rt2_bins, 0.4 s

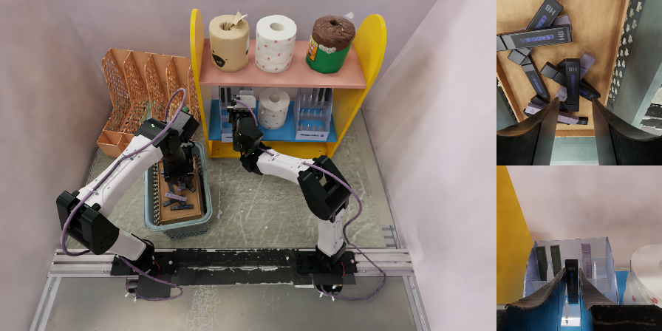R 475 -4 284, 98 5 20, 7 -100 -7, 13. L 218 170 189, 19 2 -98, 18 -98 2, 36. Camera -178 -8 951, 51 -3 -86, -1 -100 3

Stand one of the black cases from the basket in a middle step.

0 128 128 128 128 128 128 255 128 128 128 128 128 128 157
